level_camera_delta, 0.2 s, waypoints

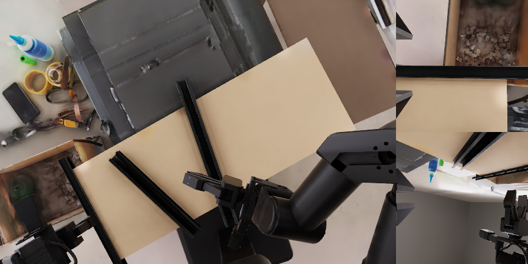R -31 737 -120, -95 12 28, -15 -99 -7, 14. L -338 805 -264, -2 100 0, 88 2 48, 67. Camera 910, -2 100 -1, 100 2 0

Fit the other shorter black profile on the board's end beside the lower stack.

R499500500501500500499 L495501506502503502501
